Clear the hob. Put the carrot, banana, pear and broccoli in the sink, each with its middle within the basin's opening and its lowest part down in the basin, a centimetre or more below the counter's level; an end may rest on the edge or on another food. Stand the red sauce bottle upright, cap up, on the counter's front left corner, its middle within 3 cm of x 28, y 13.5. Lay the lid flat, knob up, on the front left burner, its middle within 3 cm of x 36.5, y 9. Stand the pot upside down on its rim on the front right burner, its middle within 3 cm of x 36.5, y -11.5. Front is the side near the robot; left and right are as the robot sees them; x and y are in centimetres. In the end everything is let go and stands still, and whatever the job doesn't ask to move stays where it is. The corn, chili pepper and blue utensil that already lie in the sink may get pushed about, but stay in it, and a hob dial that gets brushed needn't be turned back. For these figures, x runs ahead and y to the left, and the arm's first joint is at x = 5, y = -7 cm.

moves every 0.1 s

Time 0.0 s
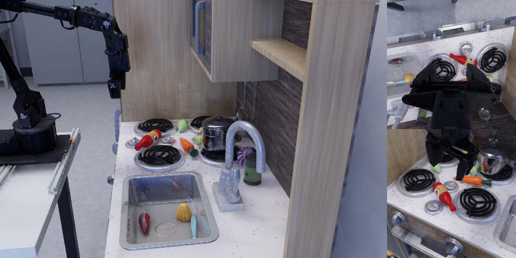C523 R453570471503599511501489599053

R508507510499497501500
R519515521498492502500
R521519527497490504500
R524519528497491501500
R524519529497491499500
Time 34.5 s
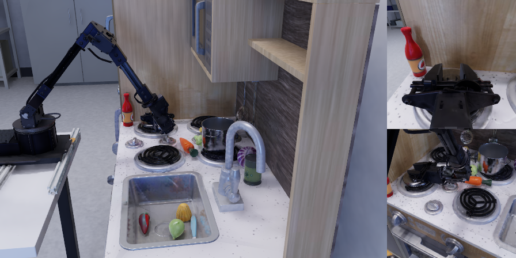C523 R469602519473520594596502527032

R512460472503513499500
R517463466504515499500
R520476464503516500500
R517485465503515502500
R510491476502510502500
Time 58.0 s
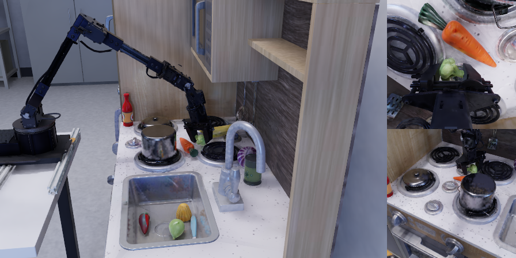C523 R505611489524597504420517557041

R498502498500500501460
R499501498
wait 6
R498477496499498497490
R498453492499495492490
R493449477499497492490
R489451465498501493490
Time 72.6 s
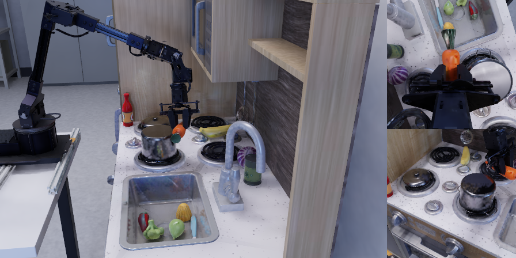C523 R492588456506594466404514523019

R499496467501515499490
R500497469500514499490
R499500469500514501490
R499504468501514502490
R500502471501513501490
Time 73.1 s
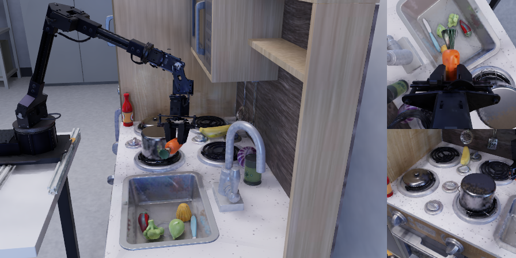C523 R490590440495594467411512545019

R500504471501513501490
R500506470501514501490
R500507469501514501490
R500508469501513501490
R500508468500513501490
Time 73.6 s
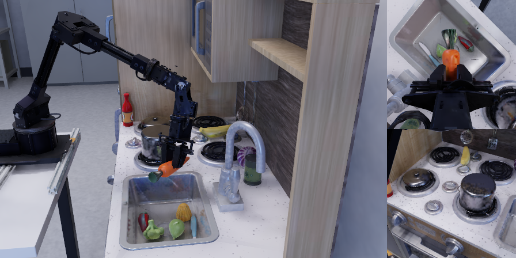C523 R488597424485594471423507564019

R499509467500514501490
R501503480500509500490
R502504481500508499490
R502507475500511499490
R502511471500513499490
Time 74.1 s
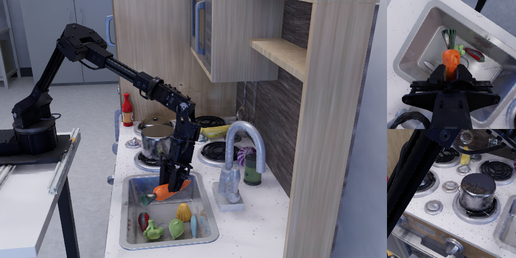C523 R487603411478594475436506577019

R500506480500509500490
R501510485501506501490
R503518484501507501490
R504523484501508501490
R502514490501506501490
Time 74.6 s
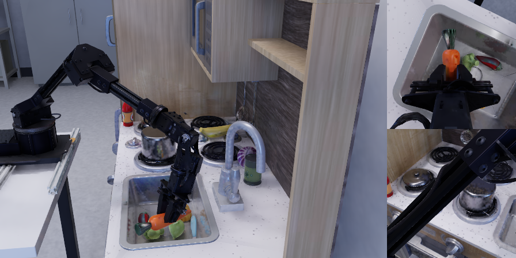C523 R486614402472594480446502584019

R503512496500503500490
R506512499500502500490
R507511499
R506511500
R506506500
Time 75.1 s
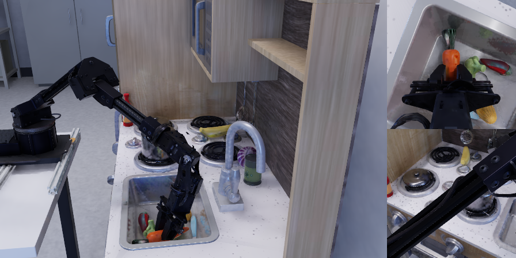C523 R485623401468593483449498586019

R506501499499501499490
R506500500
R506501500
R506501500
R506502500
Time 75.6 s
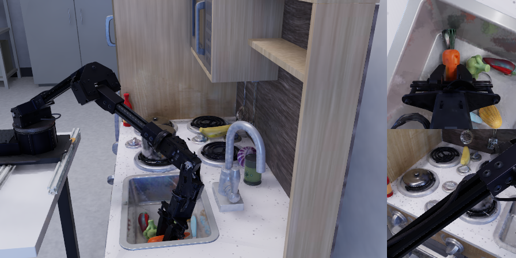C523 R485626401468593483449498586019

R505502500
R505500500
R505497500499500498514
R505496500499500498510
R505497500499500499507
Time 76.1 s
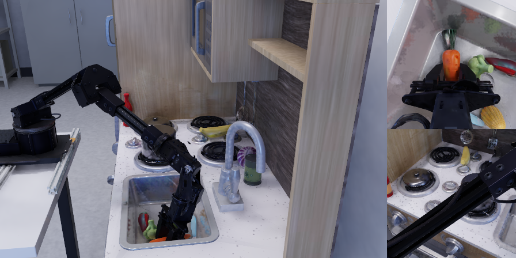C523 R485628401468593483449498586029

R506494500
R505494500
R506493500
R505494500
R503497500
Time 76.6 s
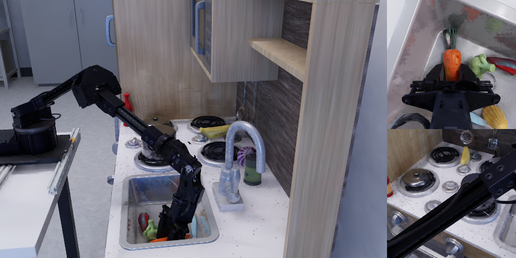C523 R486627401469593483450499586029

R501499501
hold
hold
R500478500500505493500
R501455501501509487500
R505444508501508483500
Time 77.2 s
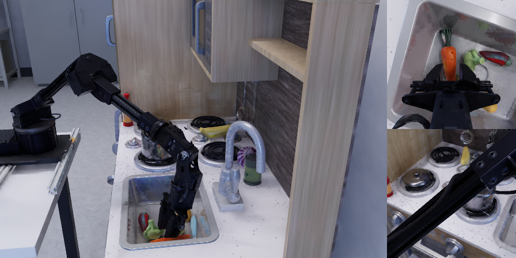C523 R487618403478596486456503590029

R506445512500508481500
R506465524502505486500
R508480531503501490500
R508489535504500493500
R509494539505498495524
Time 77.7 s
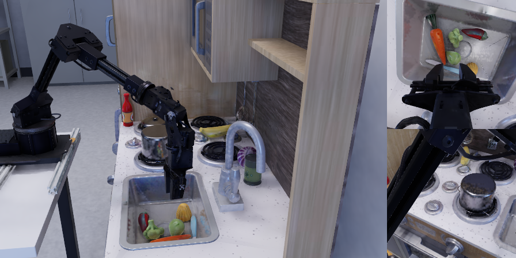C523 R490605414497600492465506593034

R511495539504497494524
R510497538504498495512
R509498539505498495500
R510498539505497495500
R509498538504497496500
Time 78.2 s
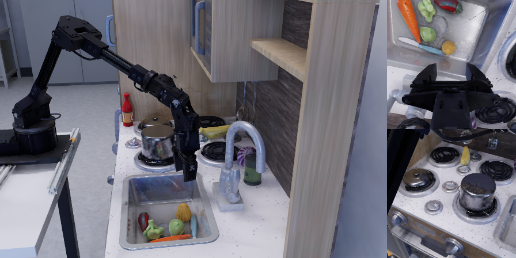C523 R495604432506600500463502593052

R510498538504498495500
R509498540504498495500
R509498540504498495500
R509498540505498495500
R509498539505497495500
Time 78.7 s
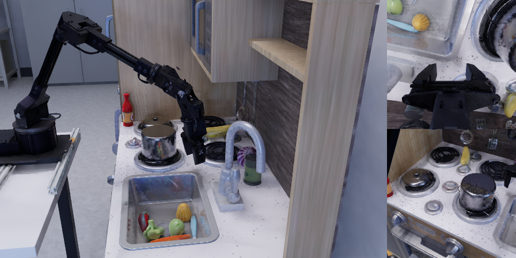C523 R501603450515598508462498592052

R508498538505497495500
R508499539505498495500
R508499540505499495500
R507499539505498496500
R507499539505498496500
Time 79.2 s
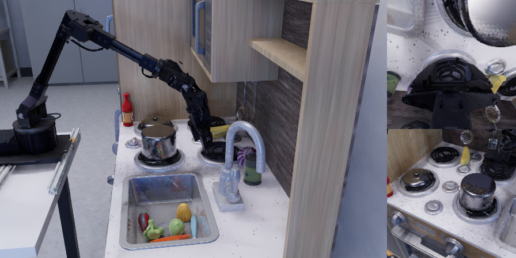C523 R506602468524596517460493591052

R508500539505499495500
R508500539505499495500
R508500539506499496500
R508500539506499496500
R509500536505499495500
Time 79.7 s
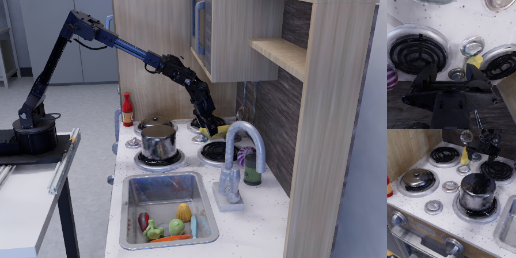C523 R510600486532591526459488591052

R505502524503498497500
R504501520503499498500
R505500519503500498500
R505500518503500498500
R504502517503500498500
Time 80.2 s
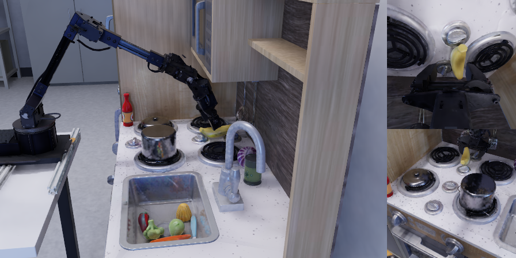C523 R513600495535588531458485590052

R503502513
R502501511501500499500
R503500510501499498500
R503501510502500498500
R503501509
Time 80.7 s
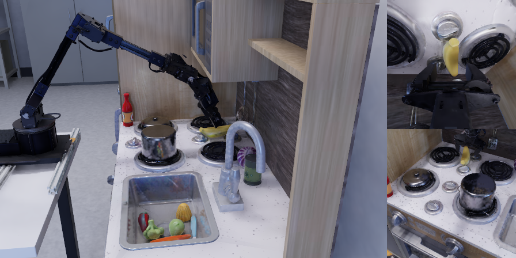C523 R514600499537587533459483590052

R502502509
R501501506
R500501503
R501502502
R501502501
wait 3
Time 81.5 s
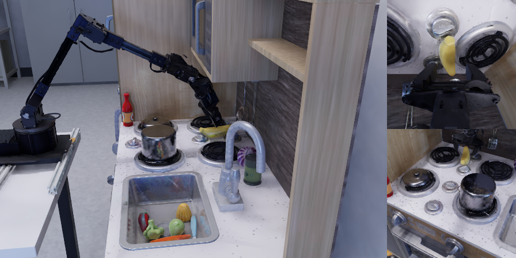C523 R514600501537586534459482589052

hold
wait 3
R501508501
R502515503501500500500
R502517503
R500512502
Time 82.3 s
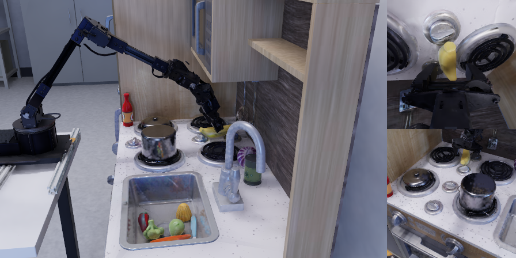C523 R515605502537586534460482590052

R501509501
R501507502
R501509502
R501508502
R502508502
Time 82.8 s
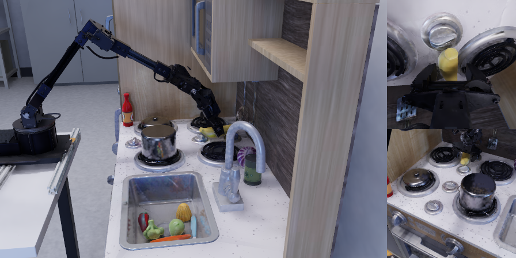C523 R516609503538586534460481590052

R501505501
R500504502
R501504501
R500503501500499500460
R500501500500499499460
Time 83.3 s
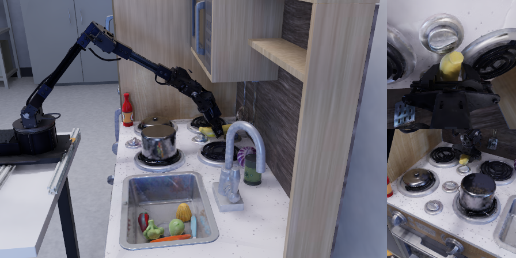C523 R517610503538586535460482590034

R500500500500499499463
R500500500500499500470
R500500500500500500471
R499501500500500500472
R499500500500499500472
hold
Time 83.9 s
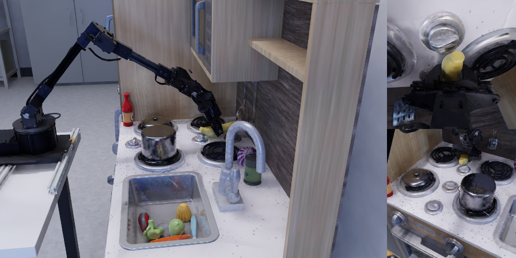C523 R517610503538586535459482589029

hold
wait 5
R490478498498494497490
R480456496497488495490
R477450481497489494490
R478451468497491493490
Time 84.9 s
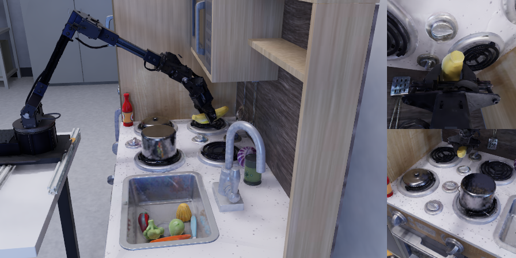C523 R510598501538585537443490582029

R480468461497496497490
R486479459498501498490
R487484462498501498490
R490489475
R490490474499501499490
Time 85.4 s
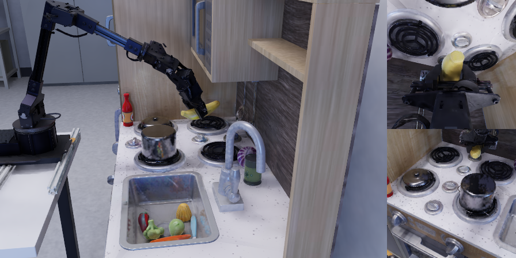C523 R503589485540585535440496580029

R486489469498500499490
R485487464498501499490
R491489473
R489493473499502499490
R485495468498500499490
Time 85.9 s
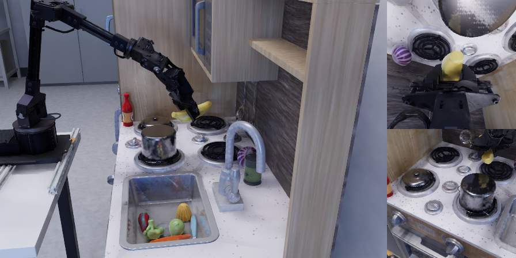C523 R497586472541585532438500579028

R484493463498501499490
R489494472
R488499473499502501490
R486504469
R484505463499502502490
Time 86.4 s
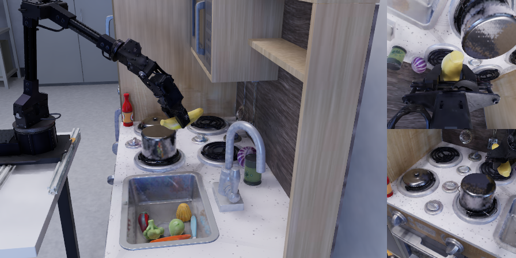C523 R492586458541586530438503578028

R487503473500503502490
R488510477501502503490
R487517474502500504490
R485522470502501505490
R488518477502502505490
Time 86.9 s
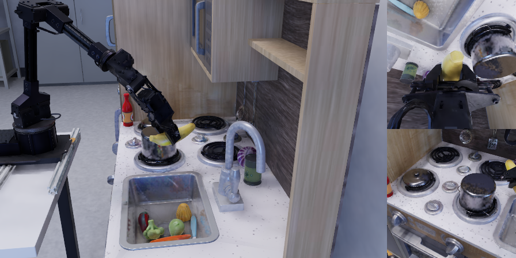C523 R486591445539587530438501578028

R489520480504501505490
R488525478504498505490
R487529474504499506490
R491519481503501504490
R495520483504500503490
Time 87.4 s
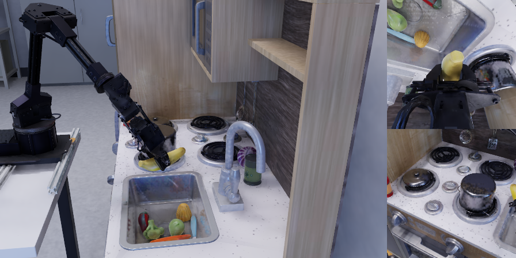C523 R481602437531588536435491576028

R495525482505497503490
R493533480506498504490
R494523485504500503490
R497521491503500502490
R500522495502498501490
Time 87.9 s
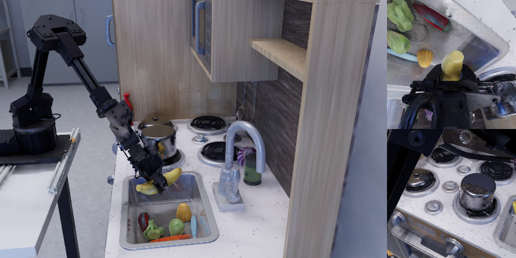C523 R480614432526587543432485572028

R500522496502498501490
R499519496502499501490
R499515496502499501490
R499510497
R500509498
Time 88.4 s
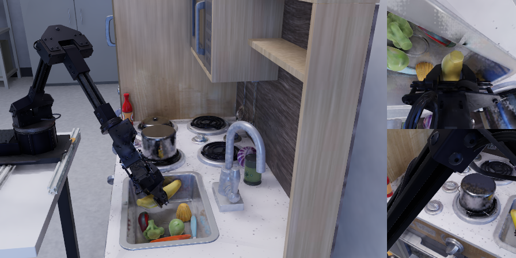C523 R479621431524585546431481570028

R500508498
R500508499
R500508499
R500508498
R500508498
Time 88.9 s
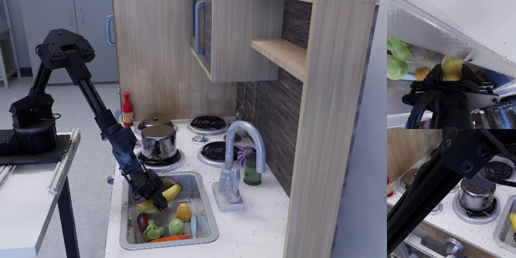C523 R479624431523585547431480570028

R500505499500500500514
R500502499500500500510
R500501498499500500507
hold
hold
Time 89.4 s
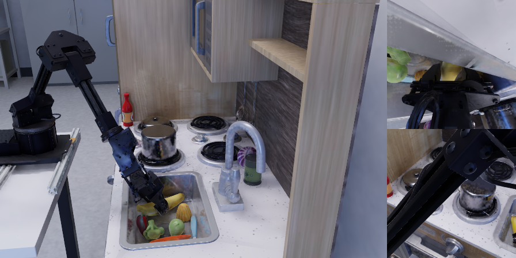C523 R479625431523585548431480569038

hold
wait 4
R500476500
R500452501501500500500
R500437500
R501433499
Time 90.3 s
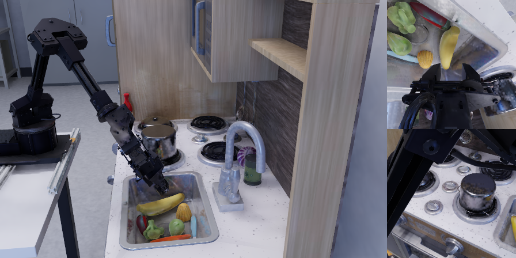C523 R479610430523585548431480570038

R500460500
R500484499
R499496500
R498498501
R498498501
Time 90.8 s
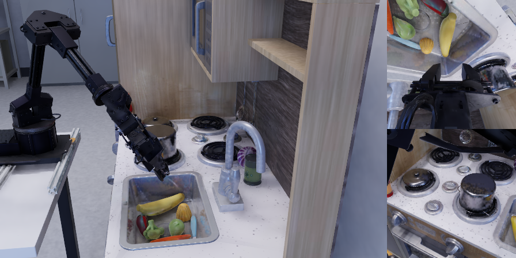C523 R480602430525585546431483570038

R498498501
R499499501
hold
hold
hold
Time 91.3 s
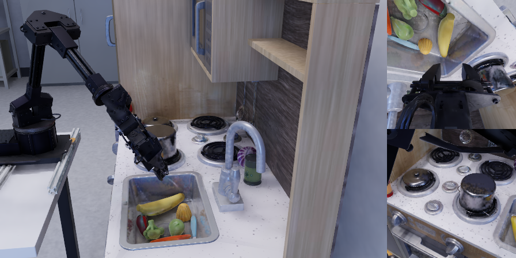C523 R479602430524585547431482570038

hold
hold
hold
hold
hold
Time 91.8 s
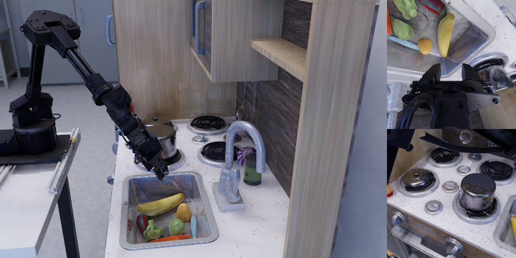C523 R479602430524585547431482570038

hold
hold
hold
hold
hold
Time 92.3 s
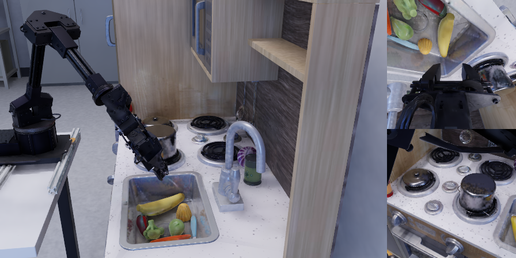C523 R479602430524585547431481570038

done
